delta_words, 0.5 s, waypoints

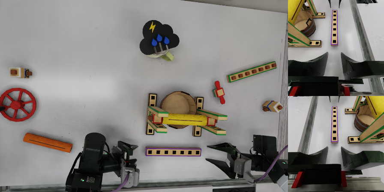R 374 660 -269, -94 34 6, 6 1 100, 48. L 77 654 -248, 93 35 -7, -8 1 -100, 45. Camera 702, 16 98 -6, 99 -16 0

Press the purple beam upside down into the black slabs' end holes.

R right 0 tipaway 0 L right 14 down 5 away 1 tipnear 1 ccw 1 open 1
